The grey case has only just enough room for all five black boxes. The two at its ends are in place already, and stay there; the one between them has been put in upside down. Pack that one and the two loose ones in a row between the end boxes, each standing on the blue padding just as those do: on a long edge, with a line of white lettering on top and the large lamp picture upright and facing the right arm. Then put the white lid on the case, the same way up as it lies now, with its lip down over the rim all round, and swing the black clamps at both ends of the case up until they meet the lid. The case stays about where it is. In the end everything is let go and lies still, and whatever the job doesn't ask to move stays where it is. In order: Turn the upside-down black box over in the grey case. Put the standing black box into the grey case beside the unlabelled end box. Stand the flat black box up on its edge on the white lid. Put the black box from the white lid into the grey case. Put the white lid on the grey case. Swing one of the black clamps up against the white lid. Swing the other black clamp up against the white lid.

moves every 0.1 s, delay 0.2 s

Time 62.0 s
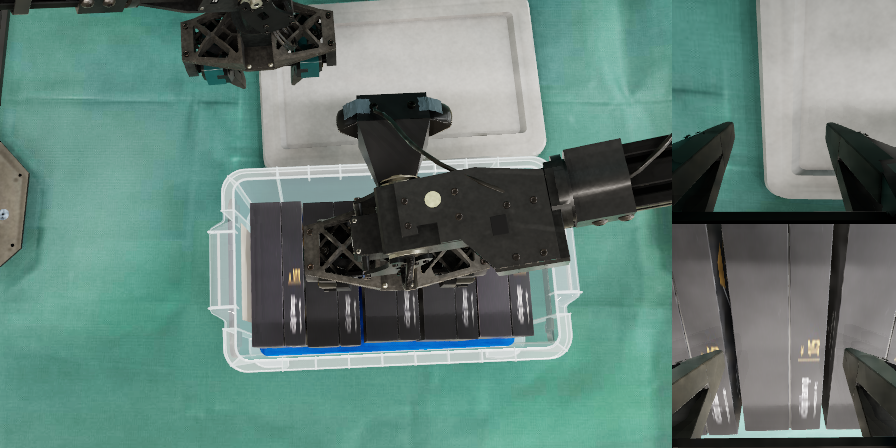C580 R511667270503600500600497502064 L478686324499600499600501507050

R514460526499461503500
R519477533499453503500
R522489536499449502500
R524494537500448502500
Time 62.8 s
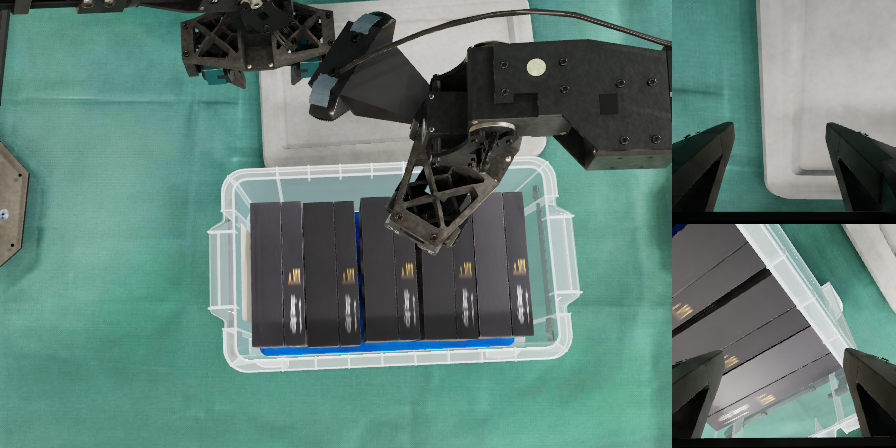C580 R524653288502600500546499589064 L478686324499600499600501507050

R525500537499448501492
R525501538499448501500
R526510538499449501500
R526517538500449501500
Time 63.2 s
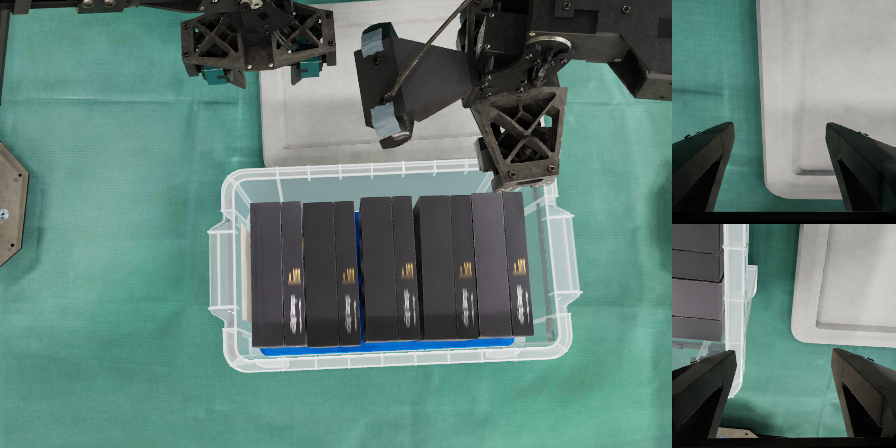C580 R533653301502600500478500598051 L478686324499600499600501507050

R526528538500449501500
R526535538499448501500
R527538538499449501500
R527539538499451501500
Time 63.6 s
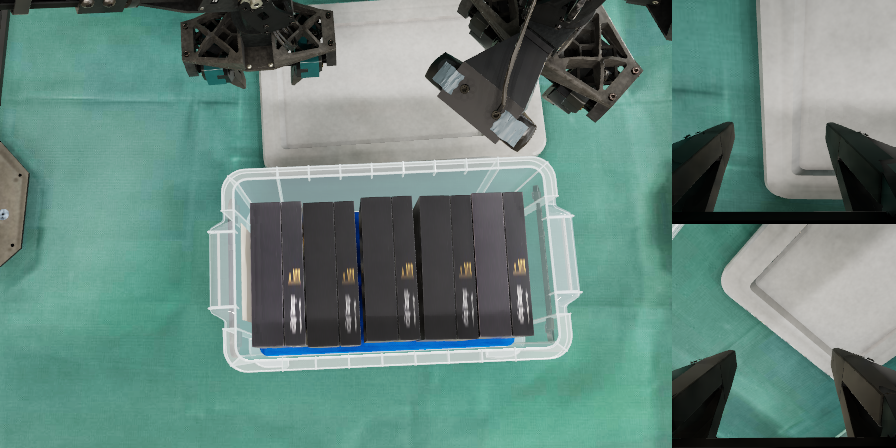C580 R543660315501600501421501561051 L478686324499600499600501507050

R522541530499460500500
R517543524499468500500
R510543513499482500500
R505543505499492499500
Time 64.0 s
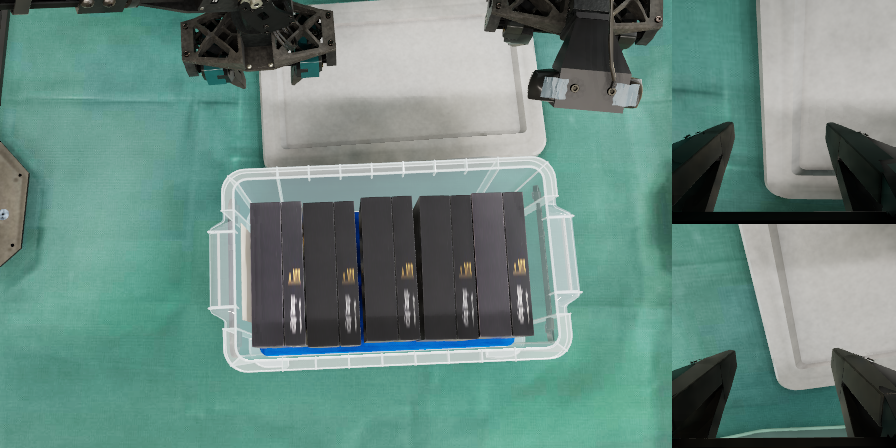C580 R551673328500600501400500505051 L478686324499600499600501507050

R502529500
R501515498
R501506498
R501504498
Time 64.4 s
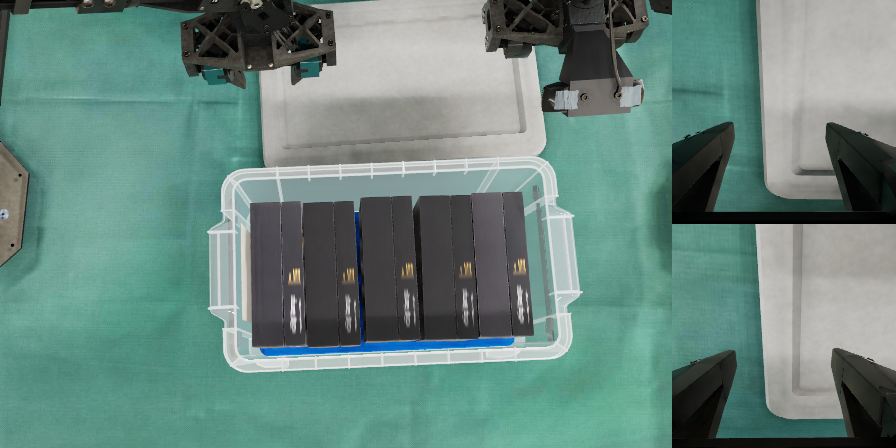C580 R553684330499600501400499494051 L478686324499600499600501507050

R502504498
R502504498
R501503498
hold
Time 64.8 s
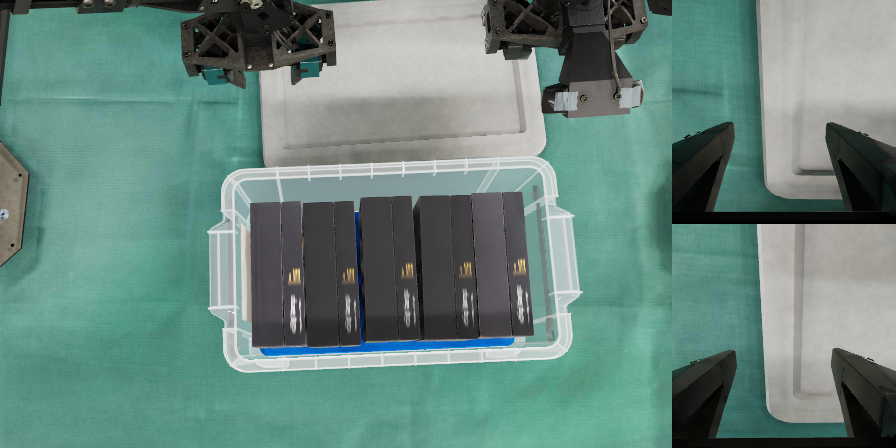C580 R553685330500600501400500494051 L478686324499600499600501507050

hold
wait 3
R500511500 L499511503
R501522500500501500500 L498523507
R501526500 L497528505
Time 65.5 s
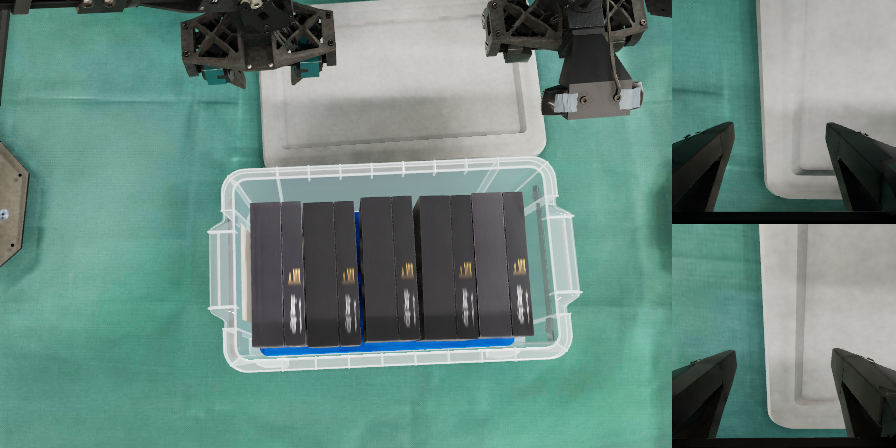C580 R553686330500600500400500494051 L479686324500600500600500507050

R500523500 L495526504
R500517500 L495521502
R500513500 L496517500
R500507500 L496511500
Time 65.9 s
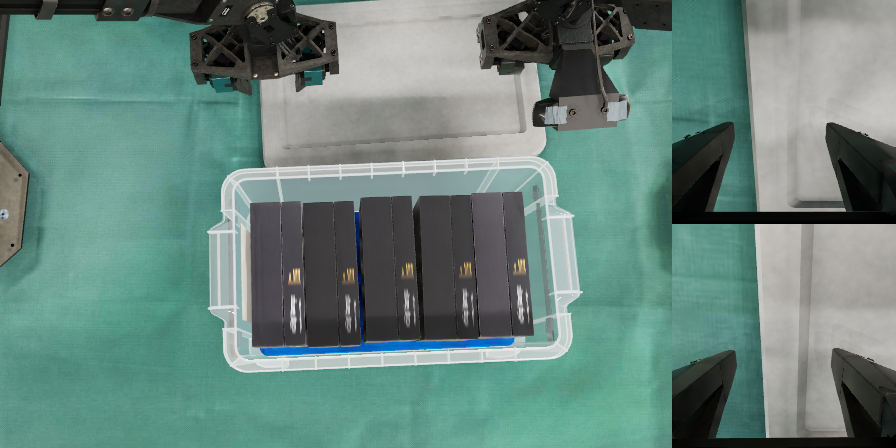C580 R554694330500600500400500494051 L479694325500600500600500507050

R501503500 L496506500
L495505499
L495505499
L496505499
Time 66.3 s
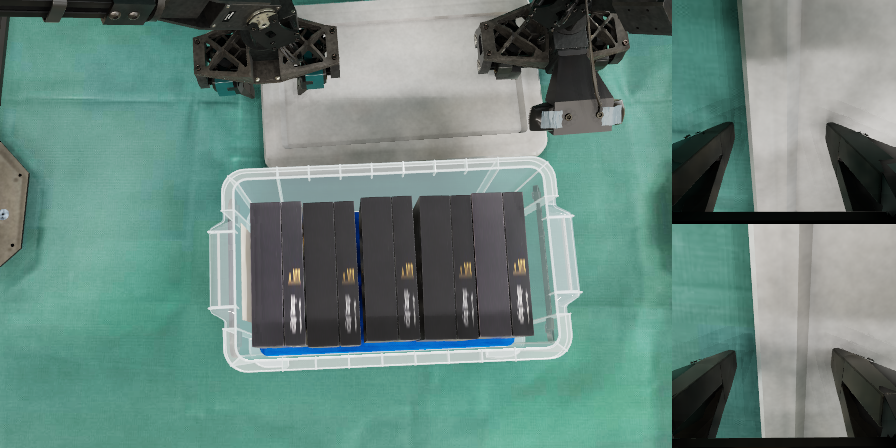C580 R553696330500600500400500494051 L480696325501600500600499507050

L496505500
L496505500
L495505499
R500499500500501500460 L495502499499500501460
R500498500500500500460 L496499500499501501460
R500486500500500500463 L495487499499500502464
R497474499500500501473 L497476500500500501474
R497458500500500501474 L498459500500500500474
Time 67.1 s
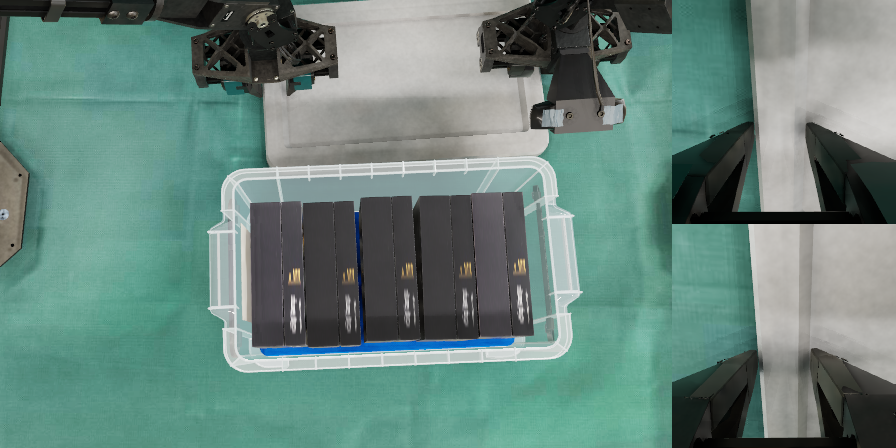C580 R554696330501600500400501495027 L479696325500600500600500507027

R497449501501499501474 L497450501500500500474
R497440501 L497441501
R497434500 L498434500
R497430500 L497430500
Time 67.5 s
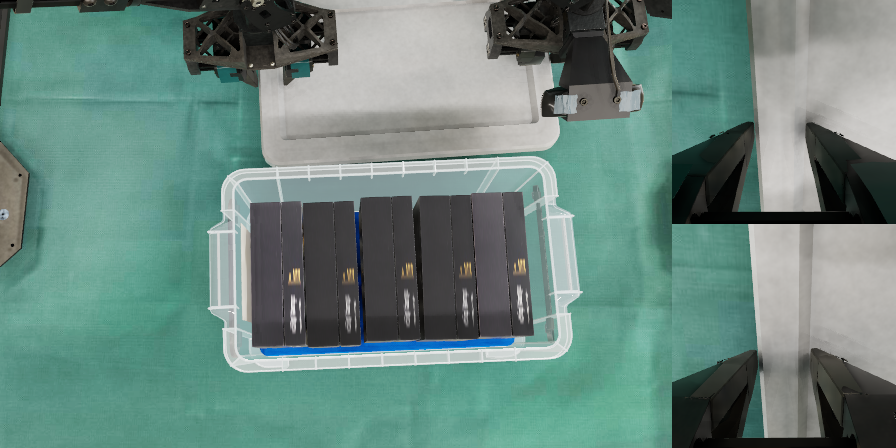C580 R554684329501600498400501495027 L479684324500600499600500506027

R498430500 L497430499
R497430494 L497431494
R497432489 L497432489
R495448470 L496449470
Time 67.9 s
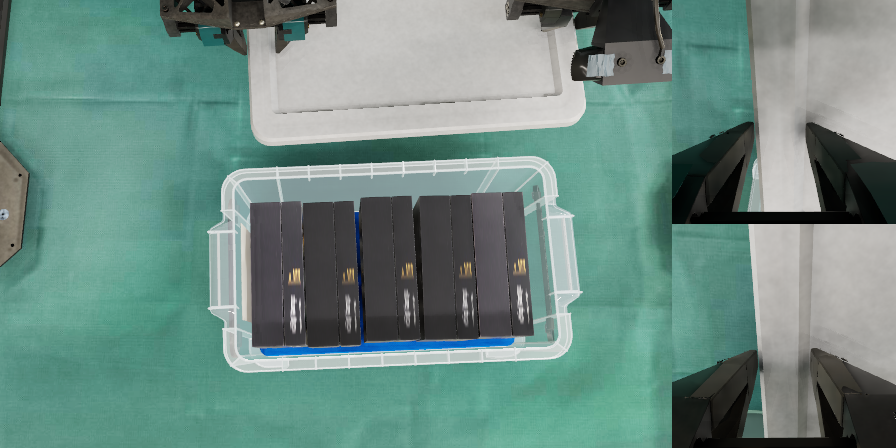C580 R554662328501600498400501495027 L479662324500600499600500506027

R494464452501500502490 L494465454
R493481441 L493482442
R493493437 L492493439501500499490
R493500435 L492500437
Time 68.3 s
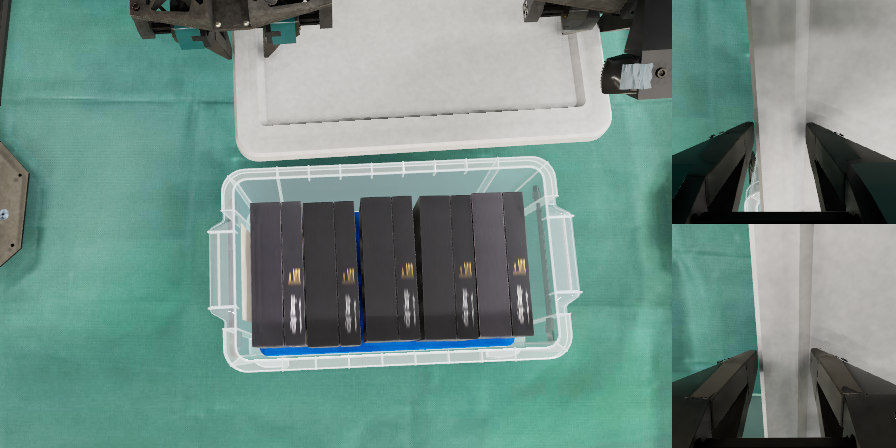C580 R553647317501600499400501496027 L478647313499600499600501506027

R493502435501500501490 L492502438500501500490
R493502435 L493502438
R493503436 L493503438
R493503441 L493503443
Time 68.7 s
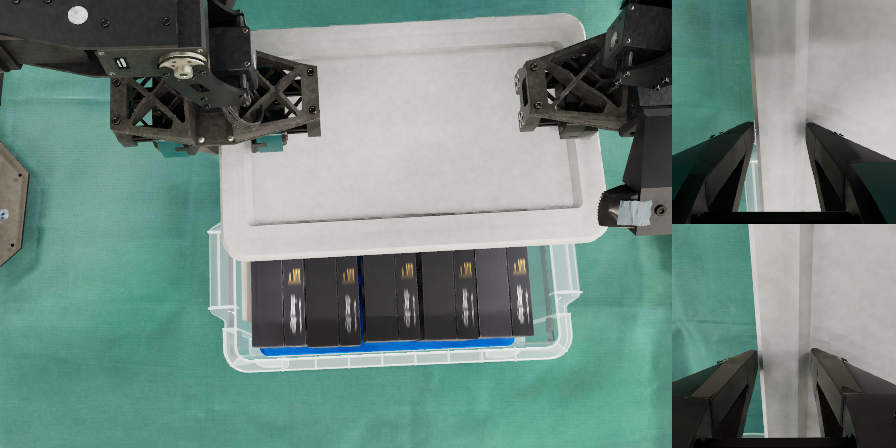C580 R551647294501600500400501496027 L475647290499600499600501505027

R493503446500500501490 L493503448500501499490
R494509462 L494508464
R495513476 L496513478
R497510489 L497511490
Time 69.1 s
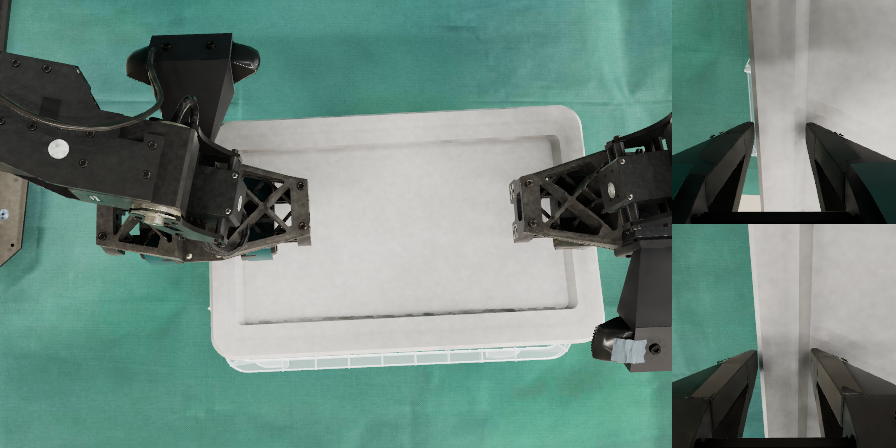C580 R549649274501600500400501497027 L474649271499600500600501504027

R498504495 L498505496
R499501497 L499502499
R499500498 L499502499
R499500498 L499501499
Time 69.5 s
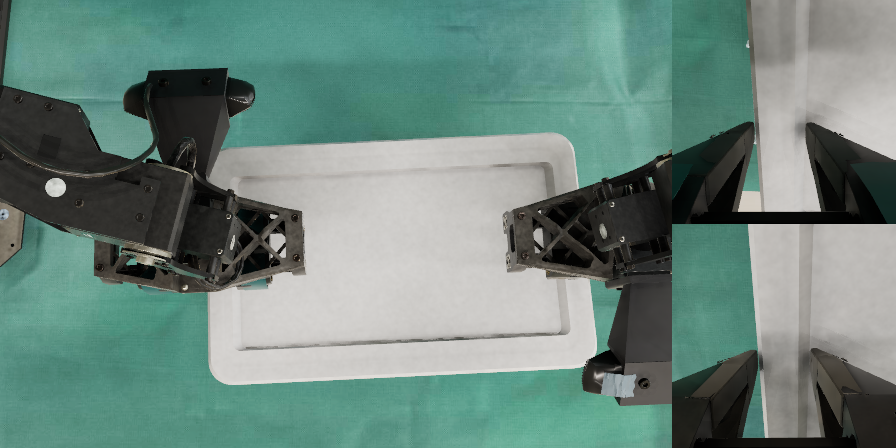C580 R548652270500600500400500497027 L473651267500600499600500504027

R499500498 L499501499
R499500498 L499501499
R499500498
hold
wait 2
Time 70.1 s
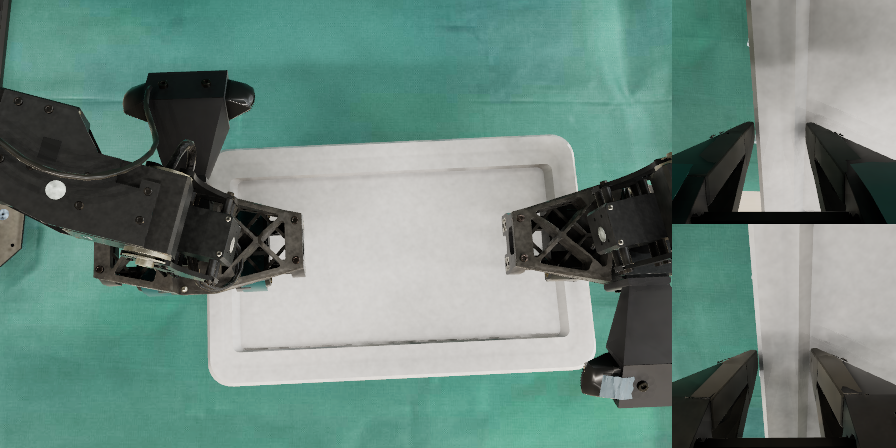C580 R548652270500600500400500497027 L473651267500600499600500504027

R499500499 L499501500
R499501500 L499502501
R499502500 L499504501
R500504500 L498505501
R500507500 L499507500
R500509500 L499509500
R500510500 L500510501
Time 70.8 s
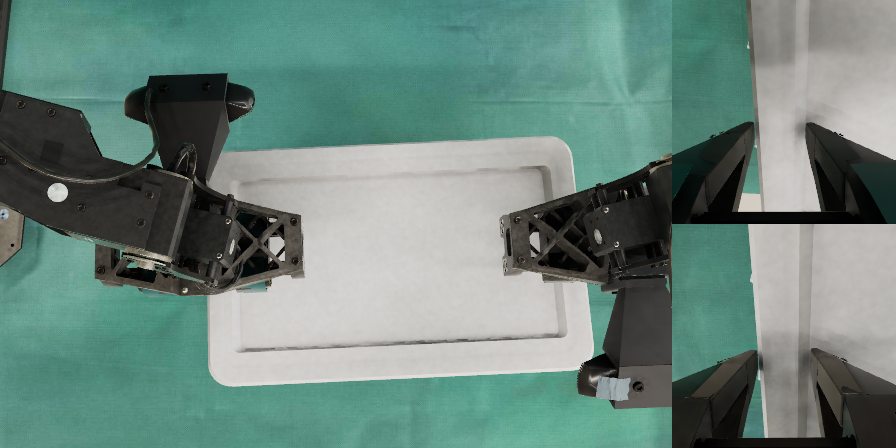C580 R548653270501600500400501497027 L473653267500600500600500504027

R501510500 L500511501
R501509500 L500509501
R501508500 L500509501
R501505500 L500505500
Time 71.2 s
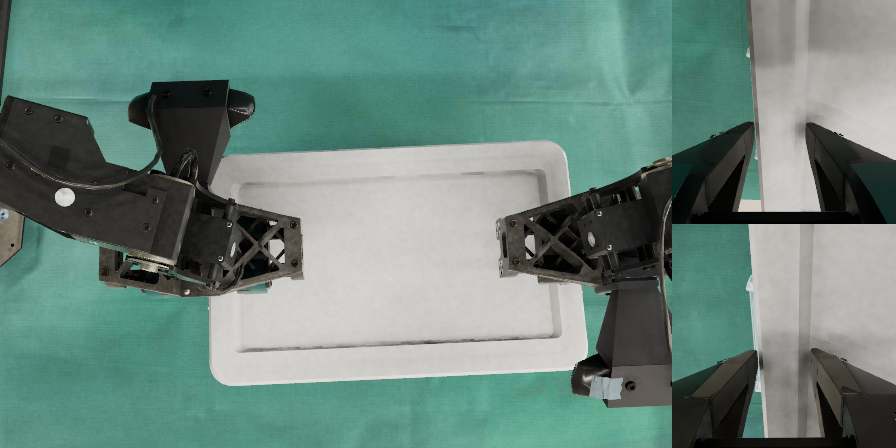C580 R548656270500600500400500497027 L472656267500600500600500504027

R501503500 L500504500
R501502500 L500502501
R501502500
hold
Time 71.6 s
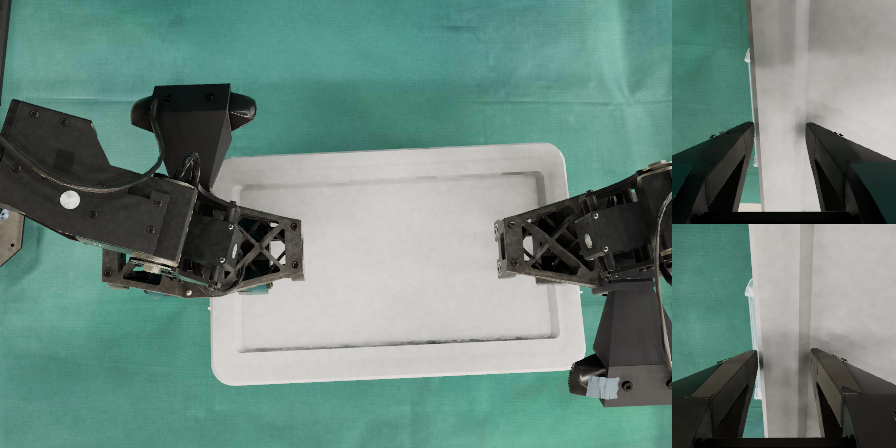C580 R548657270500600500400500497027 L472657267500600500600500504027

hold
R501500500500500500520 L500501500500500501520
R501500500500500500520 L500500500500500501520
R503489501500500500517 L499487499499500497517
R505478501 L500474499498501492500
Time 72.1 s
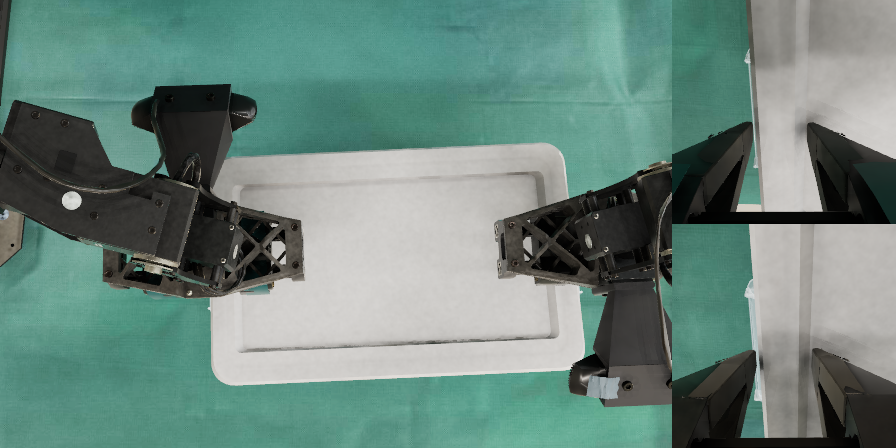C580 R548657270500600500400500497036 L472657267500600500600501504036

R511479501501501508500 L499472498495504477500
R516485500502502516500 L497475497492507464500
R521494500503503522500 L495478496491509454500
R522499501503504524500 L494481495491510449500
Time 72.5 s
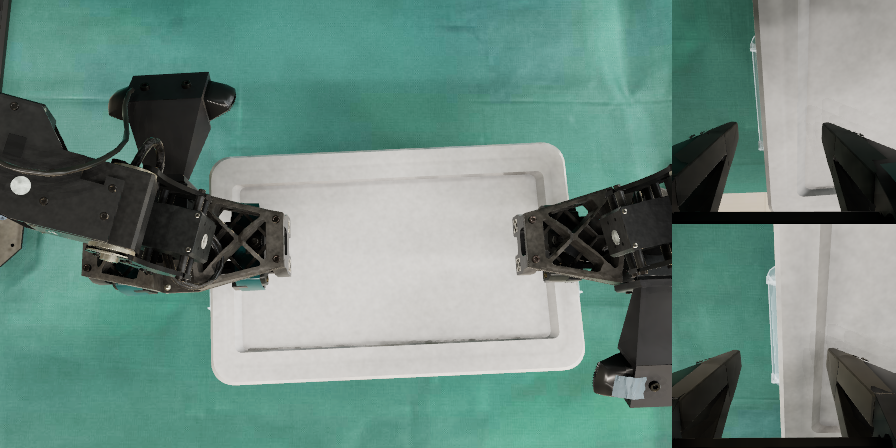C580 R551653270496600501400496498046 L471652267514599496599486502045

R519506501504504526500 L493481495492509447500
R517511500504505528500 L493481495492509446500
R510517498505504530500 L492484495494507447520
R504519496506503532500 L491487497494503448520
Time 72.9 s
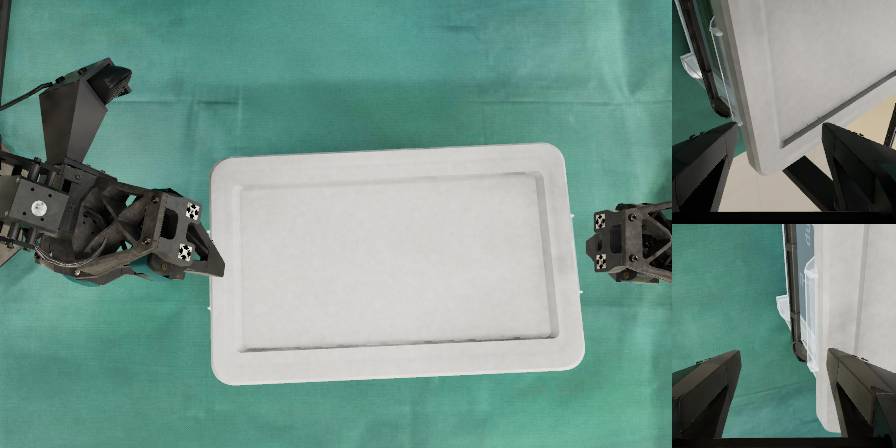C580 R559654270467594506406467504046 L469646266567572482573432497045

R499520496507503533500 L492503491496500463511
R496512496506500522500 L492517499501493478500
R494512497507500522500 L492533503502486487500
R494508501505502515500 L493531507503486491500
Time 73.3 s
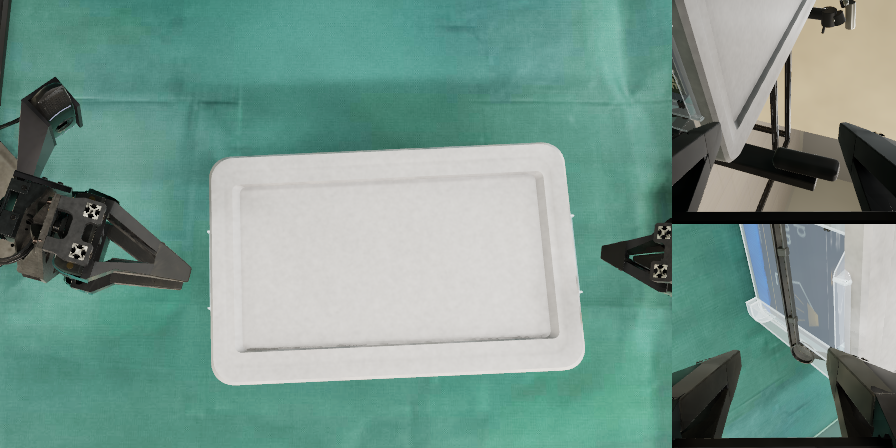C580 R562661269437576514424436508046 L466645264593527476528404500064

R496511496506501520500 L492540506504483493500
R496507498505501515500 L494531507505487495500
R496511496507501520500 L490541503506485495500
R494514497506504525500 L495542506504483494500
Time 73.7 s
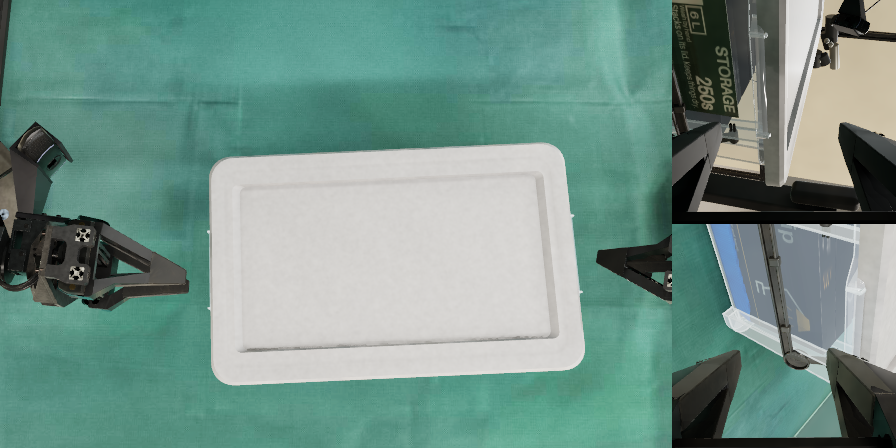C580 R561665268423561520439421509046 L464657264598518493518402502064

R494518495508503529500 L499540503505485492500
R490515497509502529519 L510524504503489490500
R487511500509502528519 L516514506501492490500
R484506504507502525511 L512506506501495493500
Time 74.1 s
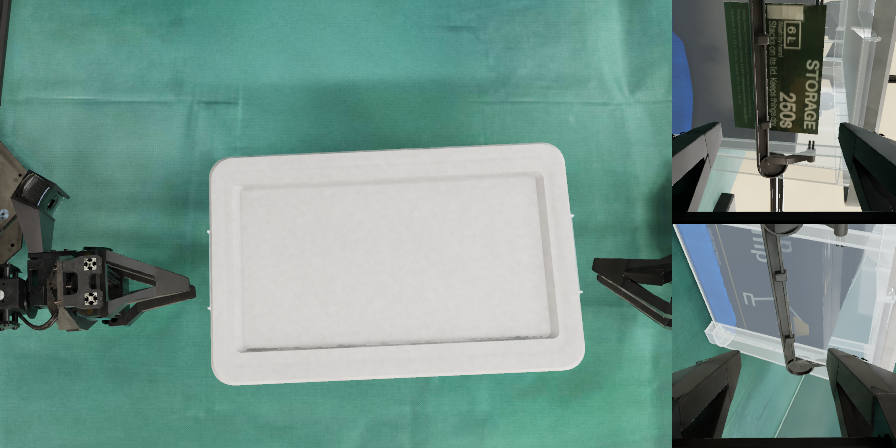C580 R560671267411536528465407508050 L462672265599512511512401501064

R483503503506502522500 L506501505501497496500
R488501503503502514500 L502498503
R494499502502501507500 L501498503
R497498500500500503500 L501498503
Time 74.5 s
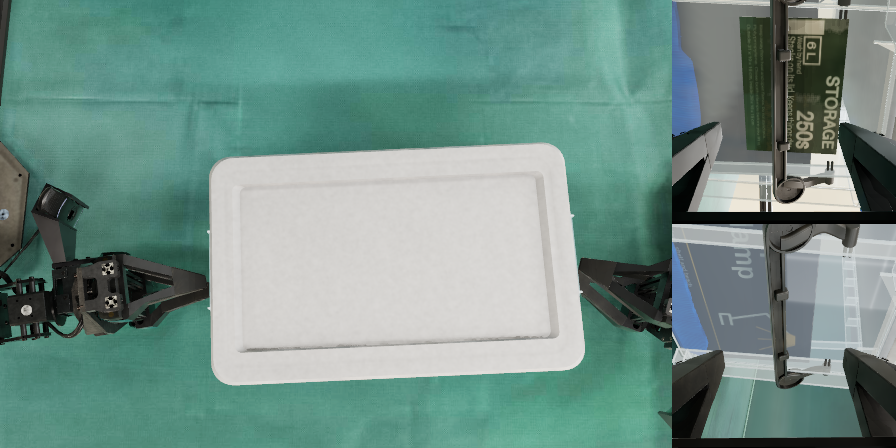C580 R555674269406508533492400501064 L466675266599505516505400501064

R498497500 L501498503
R499497501 L500499503
R499497501 L500499501
R499498501
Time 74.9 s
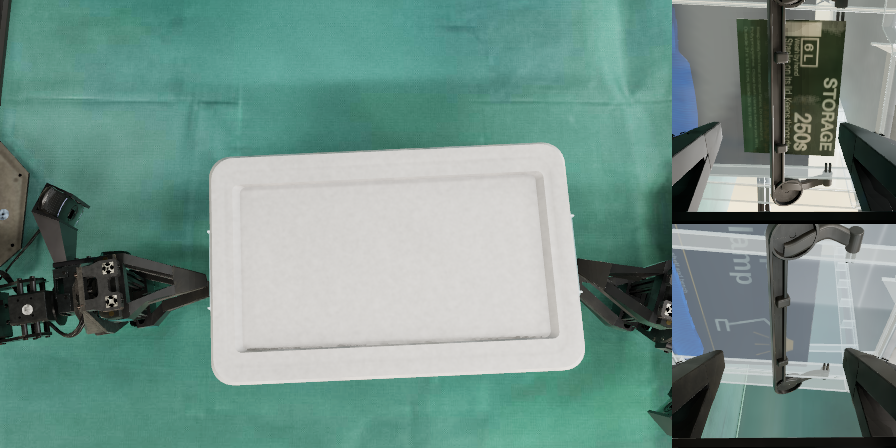C580 R554674268406505533495400499064 L466675266599504516504400501064

hold
hold
hold
hold
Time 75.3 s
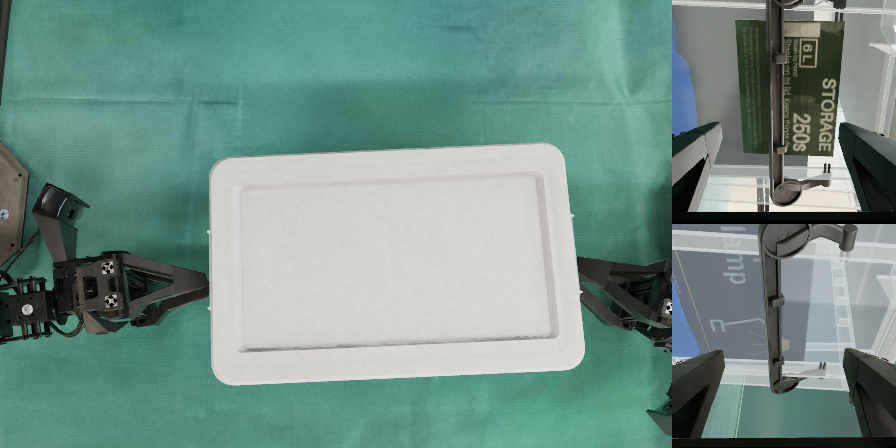C580 R554674269406503533496400500064 L466675266599504516504400501064

R494502504500500500467 L508500502500500500468
R487504508500500500467 L515501503500500500468
R484504508500500500480 L518501504500499500479
R485502504 L516501502
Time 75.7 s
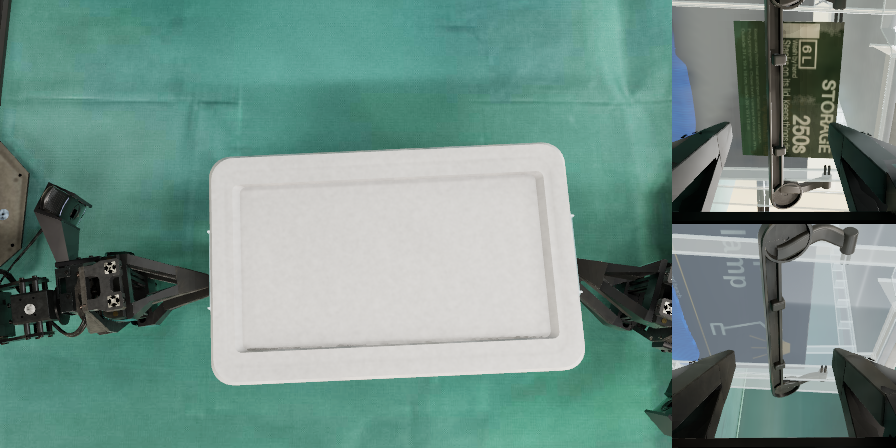C580 R553674269406503533497400500043 L467675267599504516504400501044

R489501500 L511502499
R493500498 L508502499
R496500498 L504501499
R498500499 L502501499
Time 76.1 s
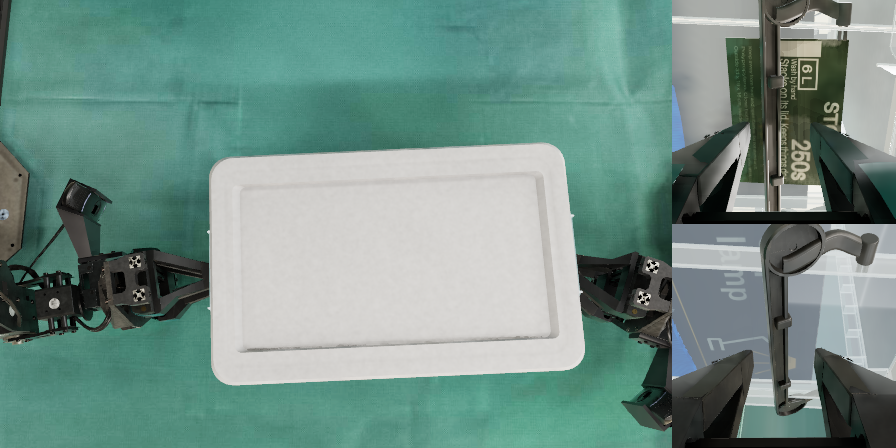C580 R548675271406503533497400501032 L472675268598503518503400501032

R499499500501500500485 L501501499500501501486
R499499499501500500485 L501501498499501501486
R499500500501500499492 L501500499499500500491
hold
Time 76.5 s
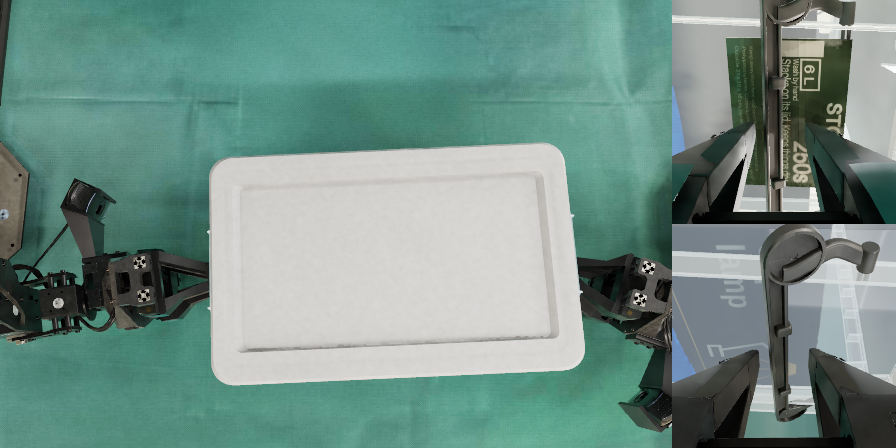C580 R548675270406503533497400501022 L473675268598504517504400501023

hold
hold
hold
hold
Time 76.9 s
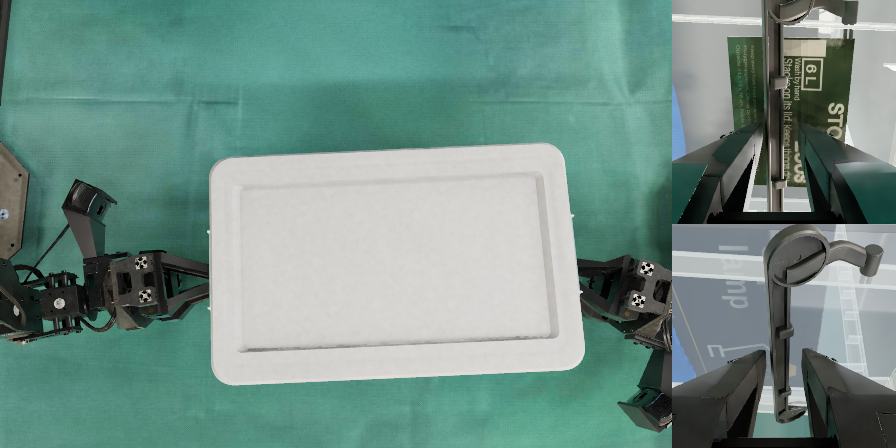C580 R547675270406504533496400500018 L473675268598504517504400501018

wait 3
R501499500
R502498500
R505497499
R507497500
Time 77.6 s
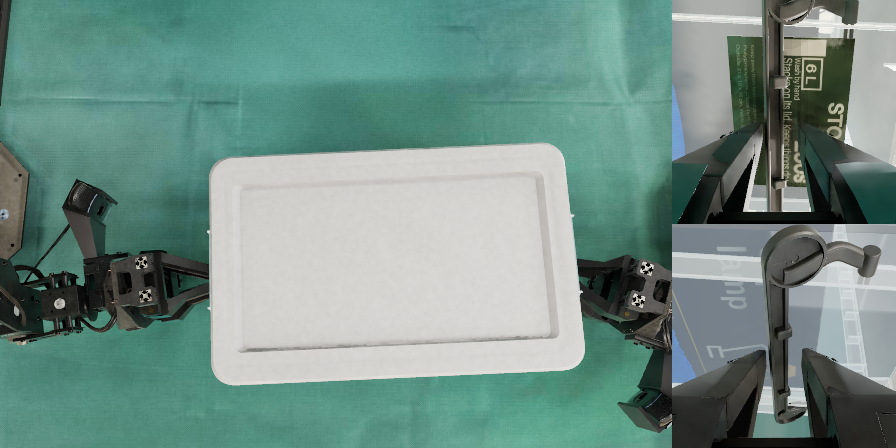C580 R547675270406504533496400501018 L473675267598504517504400501018

R510495500
R512494501
R514491501
R514488500
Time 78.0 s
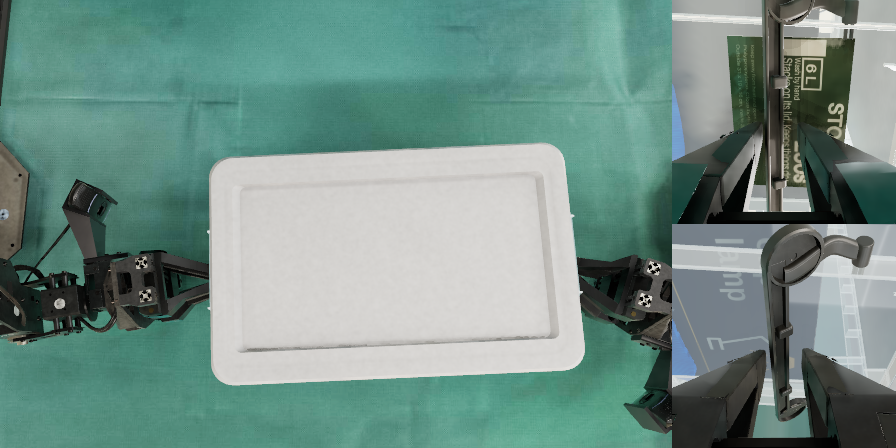C580 R549674270406505534496400501018 L473675267598504517504400501018

R514485501 L499500500
R513484502 L498498500
R509481503 L495498501
R505480502 L493497500
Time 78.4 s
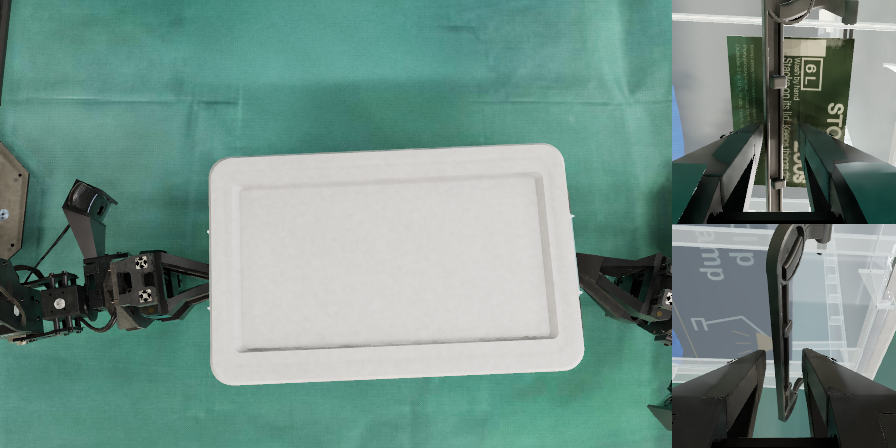C580 R554670270406504533496400501018 L473675267598504517504400502018

R503479502501500500508 L490495500
R502480501501500501508 L488494500
R501487501501499501505 L487491500
R501494501 L486488500
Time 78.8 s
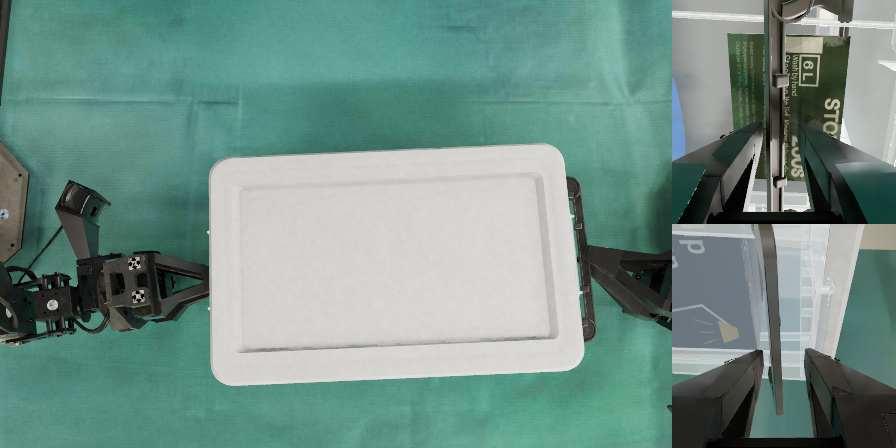C580 R555663271406504534496400501023 L471674267598504517504400502018

L486486501
L486484501
L490484502
L494482503
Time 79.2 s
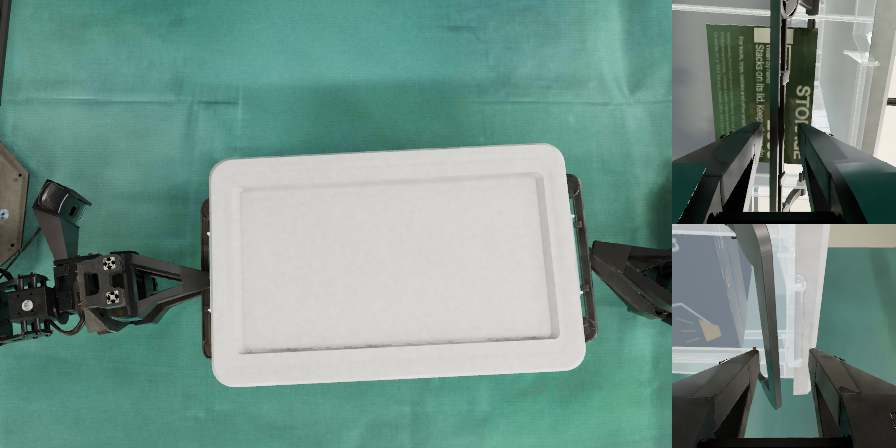C580 R555661271406504534497400502026 L467670266599503517503400503018

L497482503502500502509
L498483503502500502509
L498491503502500501505
L499498502
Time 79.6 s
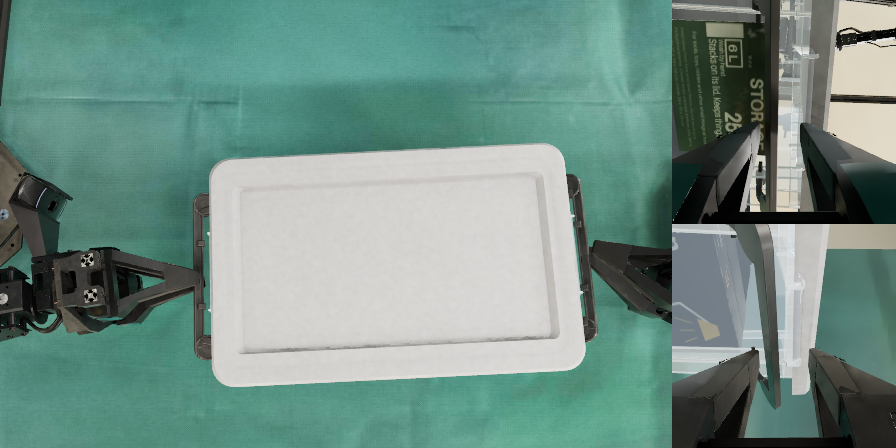C580 R555661271406503533497400501026 L466662266599503517503400503023

L499503502
L499503502
L499503502
L499503502
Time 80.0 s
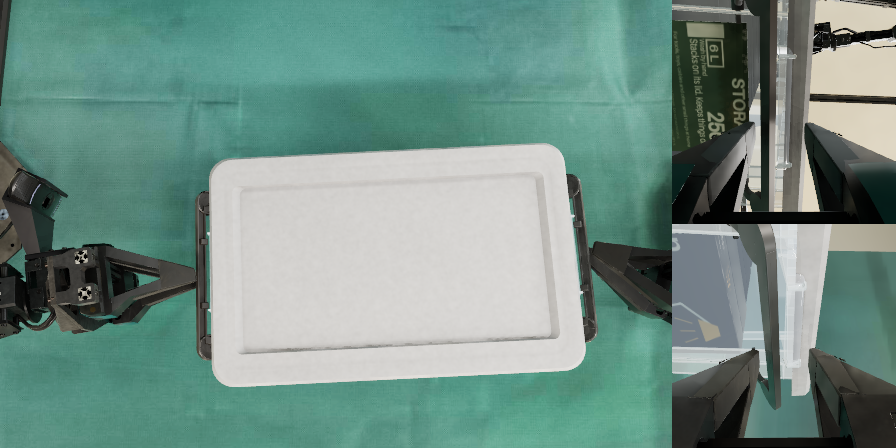C580 R555661271406503533497400500026 L466660266599503517503400503026

L499503502
L500502501
L500502501
L500502501
hold
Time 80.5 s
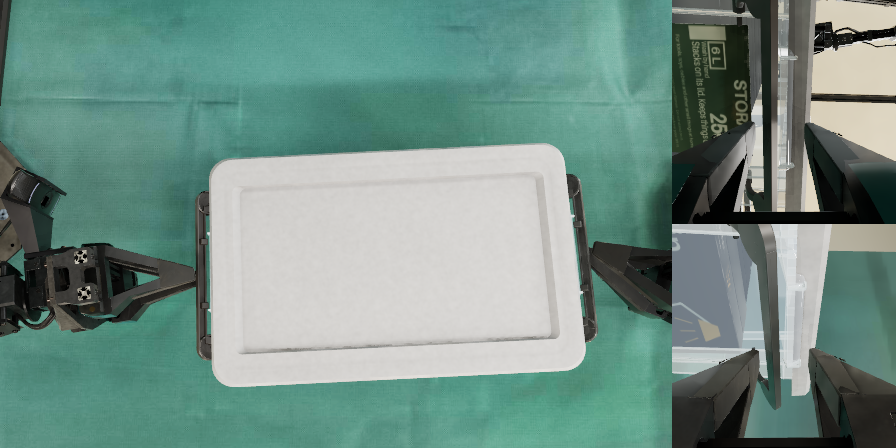C580 R555661271406503533497400500026 L465660267599503517503400502026

hold
hold
hold
R499494499500500500511 L501494499500500500511
R498488499500500500511 L503487499500500500511
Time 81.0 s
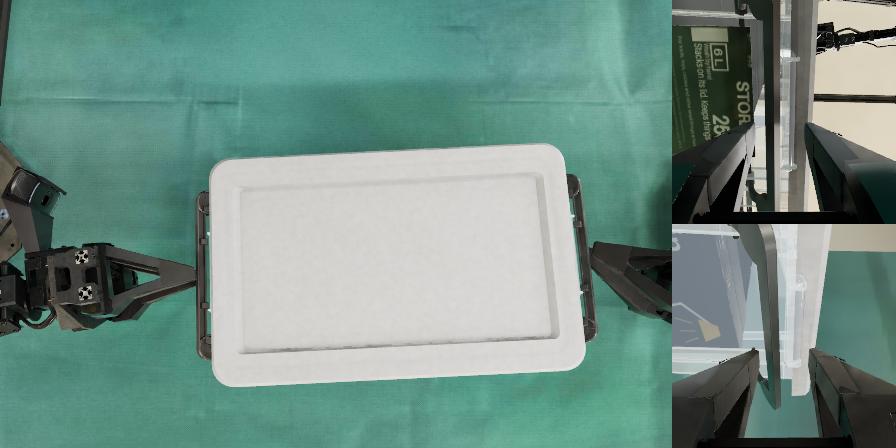C580 R555661271406503533497400500026 L465661267599504517503400501026

R496487500499501500506 L504485499499500500506
R495489500 L506487499
R494492501 L506490499
R494494500 L506491498
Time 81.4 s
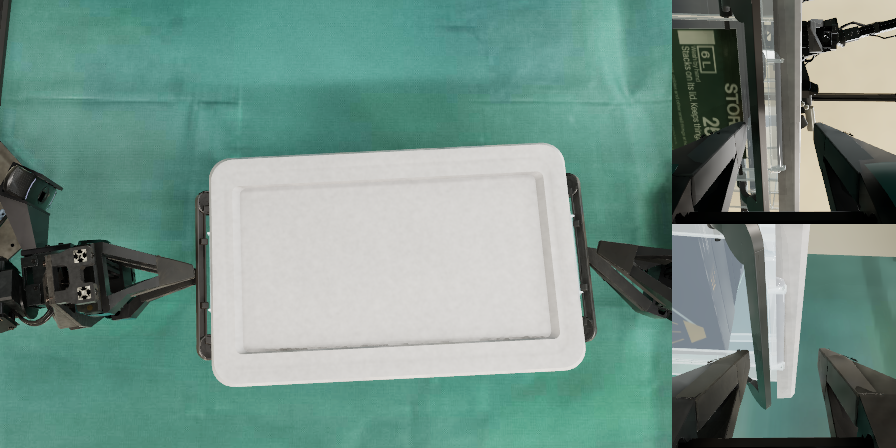C580 R555658271405503532496400498036 L466658267598505517505400499036

R495496499 L505491497498500498500
R496497498 L505492496498500498500
R497497498 L504493497498500498500
R498497499 L504493497498500498500
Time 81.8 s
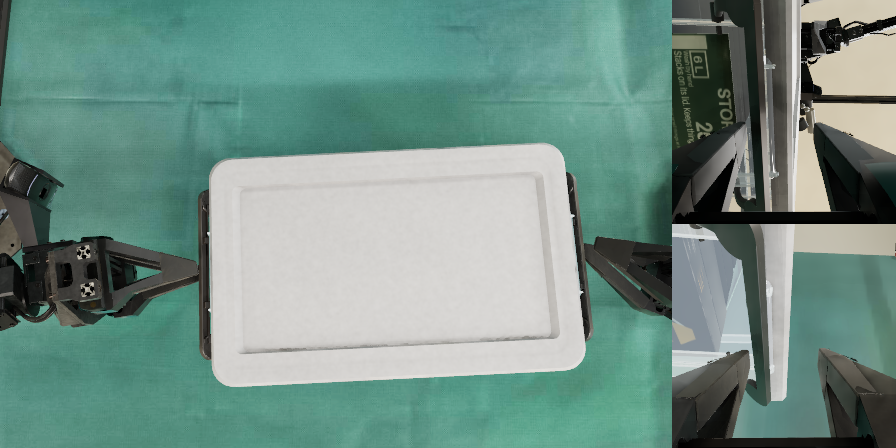C580 R554656271406503533496400498036 L467657268598506517506400499036

R498498498 L503494497498500498500
R498498498 L503493496498500498500
R498499499 L502495497
L501497498
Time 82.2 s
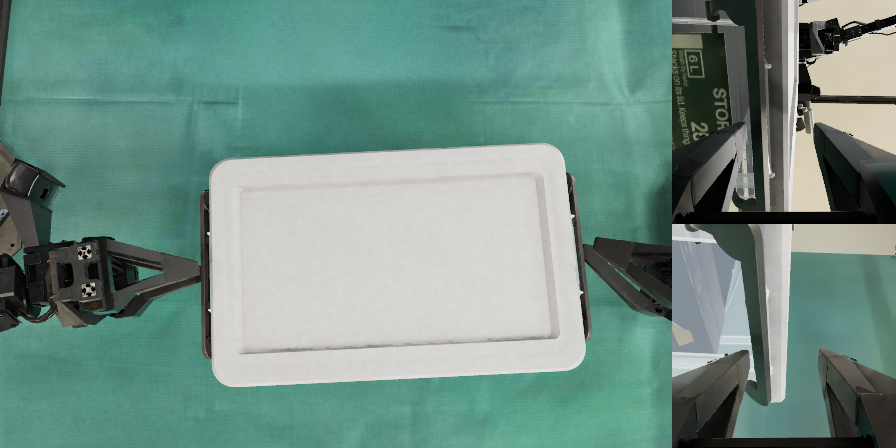C580 R554656271406503533496400499036 L467657267598505517505400500036

L501498498
hold
hold
hold
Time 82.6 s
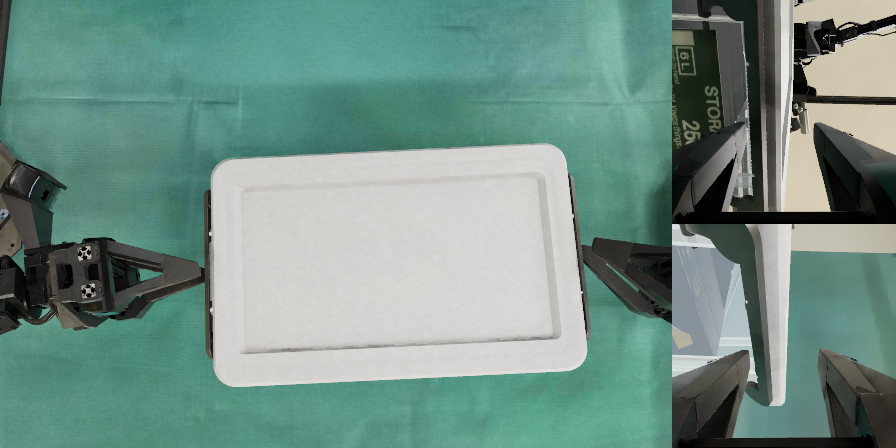C580 R553656271406503533496400500036 L468656267598505517505400501036

L499501499
L498502499
L491503498
L485504497
R502501500 L478504497
R503502500 L475505499
R511503497 L480504501
